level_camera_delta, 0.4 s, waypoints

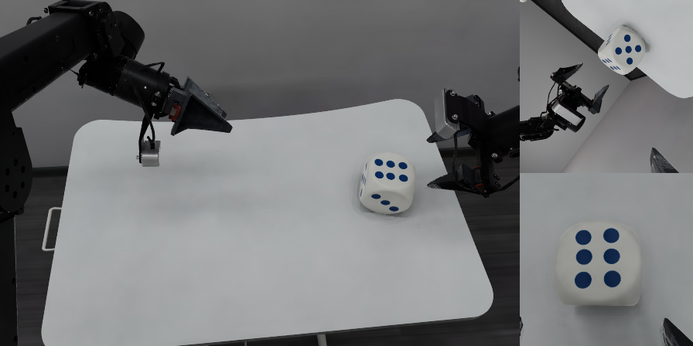R 282 588 416, -63 77 11, 19 2 98, 83. L -58 504 431, 89 44 -15, -16 60 78, 82. Camera 714, 0 83 55, 100 0 0

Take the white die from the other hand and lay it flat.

done
